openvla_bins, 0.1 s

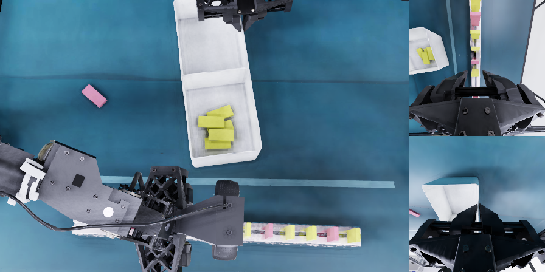R 66 -198 816, 2 27 96, 99 -11 1, 2. L -29 136 693, 30 27 92, -4 96 -27, 42. Camera 798, -1 -27 -96

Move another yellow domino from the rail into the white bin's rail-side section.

128 128 128 128 128 128 0 128 128 128 128 128 128 162
